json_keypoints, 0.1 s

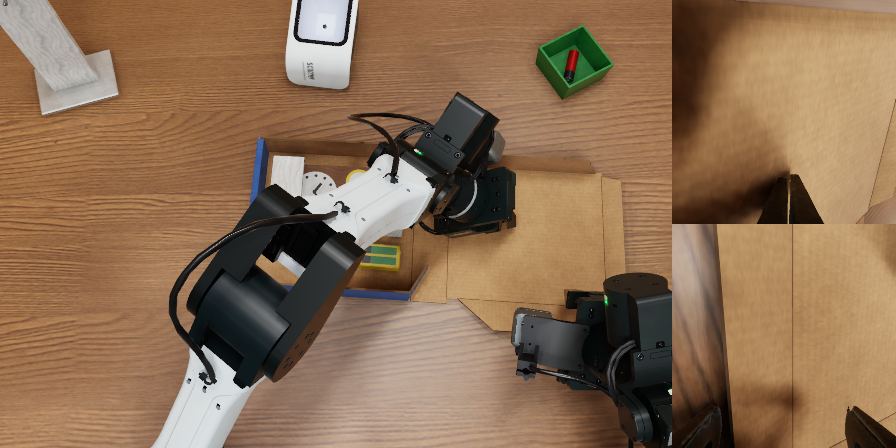R 207 -208 30, 52 14 -85, 86 -9 51, 59. L 340 -150 14, -4 -66 -75, -5 -75 66, 0. Camera 35 39 905, 32 3 -95, -1 -100 -4
{"right": {"points": [145.2, -224.6, 131.9, 173.1, -204.9, 10.3, 241.0, -211.9, 50.5]}, "left": {"points": [345.2, -70.9, 103.6, 339.8, -158.0, 20.6, 340.8, -143.0, 7.3]}}

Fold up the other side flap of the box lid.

{"right": {"points": [147.8, -224.5, 134.1, 175.0, -205.1, 12.0, 243.9, -212.4, 52.7]}, "left": {"points": [342.8, -68.1, 95.2, 339.1, -151.0, 7.8, 339.8, -135.4, -4.7]}}
